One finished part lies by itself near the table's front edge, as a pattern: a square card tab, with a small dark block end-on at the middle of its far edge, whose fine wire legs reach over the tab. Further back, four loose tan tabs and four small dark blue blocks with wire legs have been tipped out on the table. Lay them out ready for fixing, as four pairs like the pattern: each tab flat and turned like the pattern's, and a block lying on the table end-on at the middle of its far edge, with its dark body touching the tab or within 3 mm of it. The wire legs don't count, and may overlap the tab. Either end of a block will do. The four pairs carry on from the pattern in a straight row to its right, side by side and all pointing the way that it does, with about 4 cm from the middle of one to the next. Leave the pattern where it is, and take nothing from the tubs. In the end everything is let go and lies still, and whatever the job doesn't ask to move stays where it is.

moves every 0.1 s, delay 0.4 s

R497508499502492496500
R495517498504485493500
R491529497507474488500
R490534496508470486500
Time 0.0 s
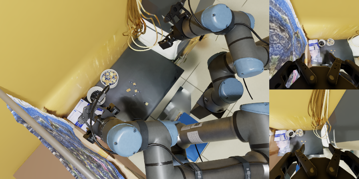C574 R533699364463588532562498579088 L466695275460587530561501579088

R488540496509463483500
R487543495509460482500
R485548495510454482500
R485550494509452482500
R484553494508449482500
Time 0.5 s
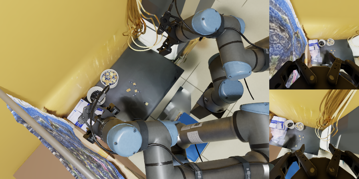C574 R530709363467590528532483593088 L466695275460587530561501579088

R484553494507449482500
R484554494507447483500
R484554494506446484500
R484555494504445485500
R483555495503445485500
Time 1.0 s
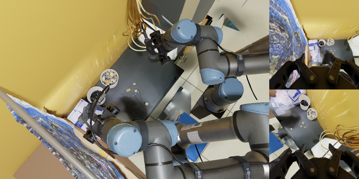C574 R523731360476595520454471584088 L466695275460587530561501579088

R484553495502447487500
R484551494501447488500
R486548494499450490500
R486547495498452491500
R487542496498457493500
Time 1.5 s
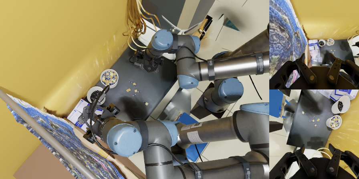C574 R516756357487598511402485515088 L466695275460587530561501579088

R488539496498460494500
R490531496498467495500
R491526497497473496500
R494514498498485498500
R497506500499494500500
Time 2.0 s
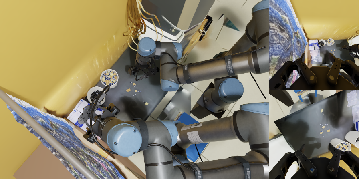C574 R509778355496600503418499443088 L466695275460587530561501579088

hold
hold
hold
hold
R498508490500512500460
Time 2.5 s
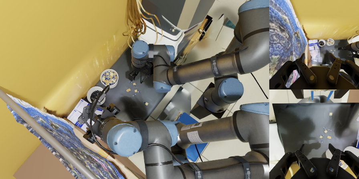C574 R507786354500600500439500421088 L466695275460587530561501579088

R497516481500523500460
R494531467500539499460
R493539461500546499460
R493541462500544500473
R495535468500536500480
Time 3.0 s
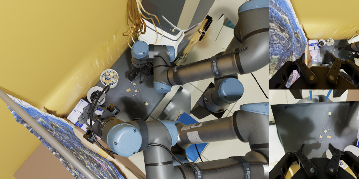C574 R506787352500600500433500426079 L466695275460587530561501579088

R498520483500519500493
R499509492500508499500
hold
hold
hold
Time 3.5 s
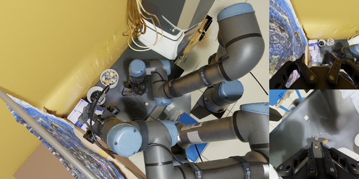C574 R504803338500600500402500479028 L466695275460587530561501579088

hold
R500507499500500500493
R500514500500500500493
R500518500500500500494
R500517500
R501511500
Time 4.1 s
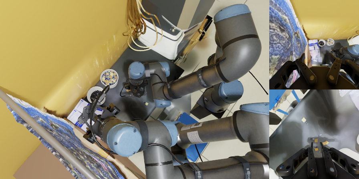C574 R503804337500600500402501482027 L466695275460587530561501579088

R501507500
R501502500
hold
hold
hold
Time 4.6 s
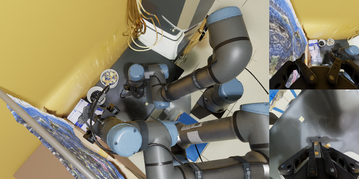C574 R503810336500600500402500482020 L466695275460587530561501579088

R500500500500500500492
R500500500500501500492
R500500500500500500492
hold
R500496500
R500491500
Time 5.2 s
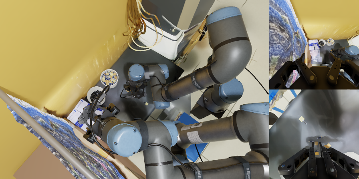C574 R503810337501600500402501482017 L466695275460587530561501579088

R512486493500488500500
R523483486500476501500
R540487476500460501500
R547491472500452500500
R544498473500454500500
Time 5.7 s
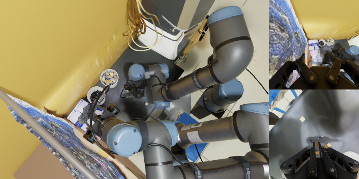C574 R504809336501600500402501481013 L466695275460587530561501579088

R537501478500462500500
R520503488500480500500
R508501495500491500500
hold
hold
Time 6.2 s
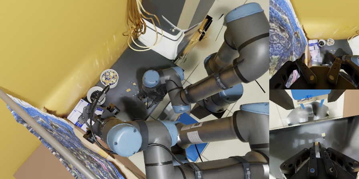C574 R522805326500600500431500427013 L466695275460587530561501579088

hold
hold
R499506500
R499512500
R500514501
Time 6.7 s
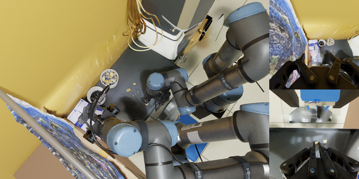C574 R525805324500600500441500419013 L466695275460587530561501579088

R501512501
R501508501500500500507
R501505500500500500507
R501501500500500500507
hold
hold
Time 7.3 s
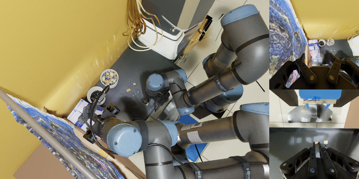C574 R525810324500600500441500419013 L466695275460587530561501579088

hold
R501496500
R501491500
R490484505500489500500
R478480511500478500500
R464484519500463500500
R459489522500456500500
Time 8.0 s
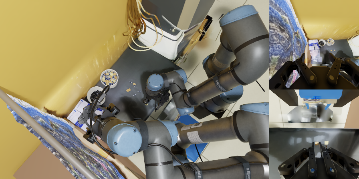C574 R525810324500600500441500419020 L466695275460587530561501579088

R461498521500458500500
R468501518500464500500
R483503510500481500500
R492501505500492500500
hold
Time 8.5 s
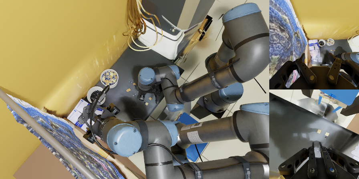C574 R513803330500600500484500401020 L466695275460587530561501579088

hold
hold
hold
R502507500500500500491
R504514500500501500491
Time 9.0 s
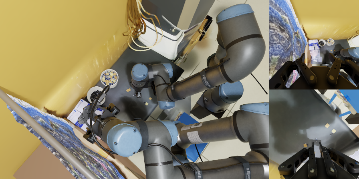C574 R507804334500600500507500400020 L466695275460587530561501579088

R505518500500501500491
R503516500
R501511500
R501507500
R501503500
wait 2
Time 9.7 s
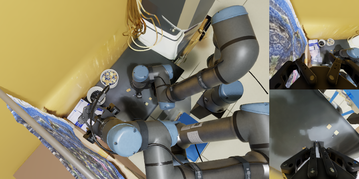C574 R508810334500600500506500400011 L466695275460587530561501579088

hold
R500500500500500500493
R500500500500501500493
R500500500500500500490
hold
R500496499
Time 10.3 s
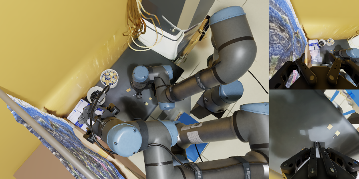C574 R508810334500600500506500400011 L466695275460587530561501579088

R500491500
R507486495500511500500
R513484492500522500500
R524488486500537500498
R528492484500544500498
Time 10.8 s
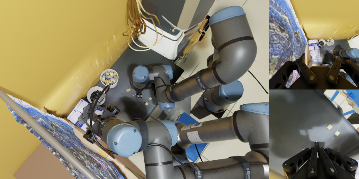C574 R508810334500600500506500400003 L466695275460587530561501579088

R527497483500542500498
R522499486500535501498
R512501492500518501498
R505500497500508500498
hold
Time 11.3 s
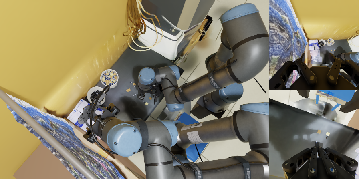C574 R518805328501600500455500411003 L466695275460587530561501579088

hold
hold
hold
R500506500
R500512500
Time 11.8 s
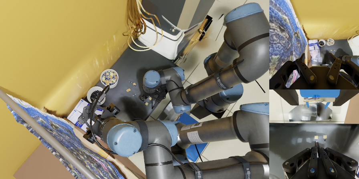C574 R521805327501600500441501419003 L466695275460587530561501579088

R501515499
R501513499
R502508499
R503504498
R503501498500500500514
R502500499500499500507
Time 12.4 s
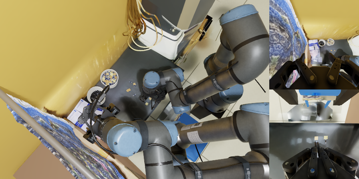C574 R521809326500600500441500419003 L466695275460587530561501579088

R501500500500499500507
hold
hold
hold
hold
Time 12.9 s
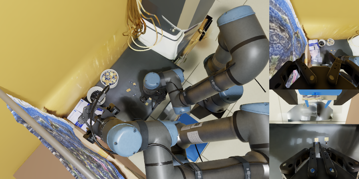C574 R522810326500600500441500419012 L466695275460587530561501579088

R500495500
R500491500
R493486503500492501518
R486485505500483501518
R474486511500469500517
R468487514500461500500
R462491518500452500500
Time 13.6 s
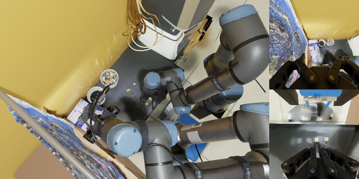C574 R522808326501600500442501418009 L466695275460587530561501579088

R461494518500449500500
R461499518500450500500
R463502517500453500500
R471504513500463500500
R477504510500471500500
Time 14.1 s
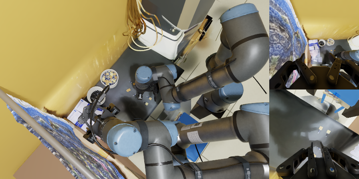C574 R509803331500600500494500400027 L466695275460587530561501579088

R489502505500486500500
R495501503500494500500
hold
hold
R499507500500498500495
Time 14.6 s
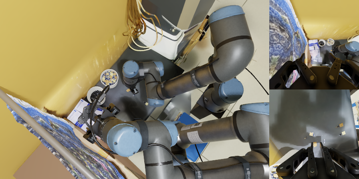C574 R495803337500600500553500415027 L466695275460587530561501579088

R499514501500497500494
R500518501500497500495
R501517501
R501512500
R500507500
R500503500
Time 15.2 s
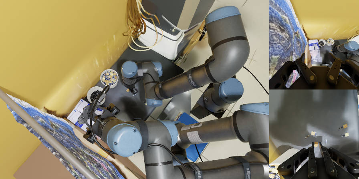C574 R494806338500600500557500418022 L466695275460587530561501579088

hold
hold
hold
hold
R500500500500500500491
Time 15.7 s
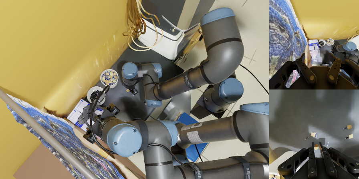C574 R495810338500600500558500418022 L466695275460587530561501579088

R500500500500501500491
R500500500500500500492
hold
R500495500
R500491500
R500482500
R499477500
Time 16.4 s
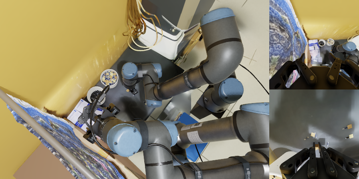C574 R495810338500600500557500418014 L466695275460587530561501579088

R499483500
R499492500
hold
hold
R513498498500497500500
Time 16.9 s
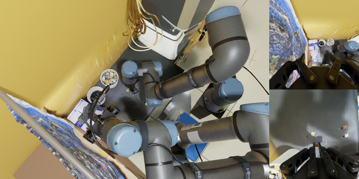C574 R495805338500600500558500418014 L466695275460587530561501579088

R527497496500494500500
R549497493500488500500
R559498491500485500500
R568501490500483500500
R567504490500484500500
R556505491500486500500
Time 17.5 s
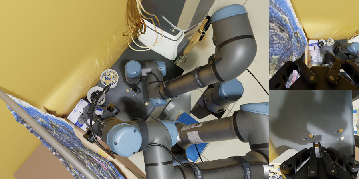C574 R501803337500600500562500421014 L466695275460587530561501579088

R544505493500489500500
R523503496500494500500
R510502499
hold
hold
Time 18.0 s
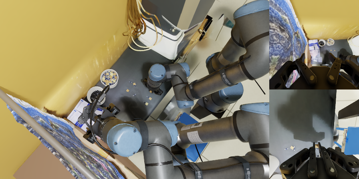C574 R529804333500600500579500438014 L466695275460587530561501579088

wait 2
R499505499
R499512499
R500515499
R501513500
R501507500500500500507
R501504500500500500507
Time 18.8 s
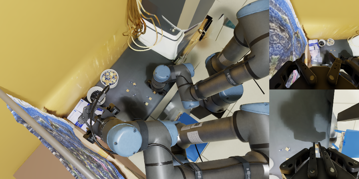C574 R533806332500600500581500441014 L466695275460587530561501579088

R501501500500500500507
hold
hold
hold
R501496500
